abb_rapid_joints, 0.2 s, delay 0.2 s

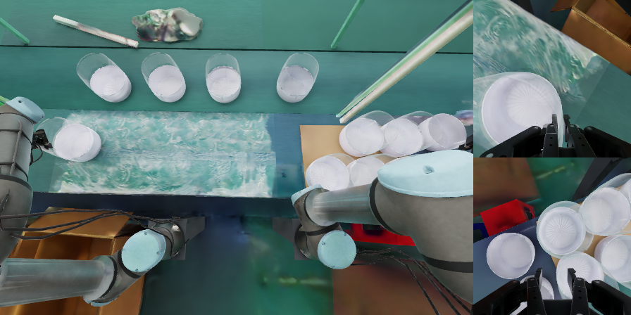R joints 20 -84 94 -100 -90 -46, 310 -755 268, 0 0 -100, 39 92 0, 44. L joints 129 -70 99 -118 -90 9, 372 777 129, 1 0 -100, -50 87 0, 12. Camera 140 8 910, 23 0 -97, 0 -100 0
T_ROB_R: MoveAbsJ [20.4,-84.0,93.7,-99.8,-90.0,-46.2], vmax, fine, tool0;
T_ROB_R: g_MoveTo 43.5;
T_ROB_L: MoveAbsJ [129.2,-70.5,98.6,-118.1,-90.4,9.4], vmax, fine, tool0;
T_ROB_L: g_MoveTo 11.6;

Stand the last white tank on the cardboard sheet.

T_ROB_R: g_MoveTo 43.4;
T_ROB_L: MoveAbsJ [129.2,-71.7,97.2,-115.4,-90.4,9.4], vmax, fine, tool0;
T_ROB_L: g_MoveTo 0.4;
